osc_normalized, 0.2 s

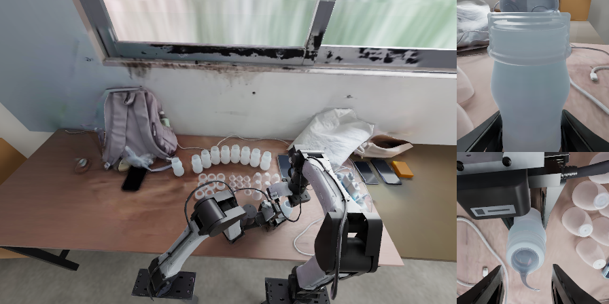R 278 -219 138, -1 0 -100, 96 27 -1, 43. L 273 -211 35, 34 -94 -8, -94 -34 0, 49. Camera -87 -3 799, 67 4 -74, 6 -100 0

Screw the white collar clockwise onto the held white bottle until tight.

[0.000, -0.002, -0.048, 0.005, 0.007, -0.018, -0.27, 0.000, 0.000, 0.000, 0.000, 0.000, 0.000, 0.85]
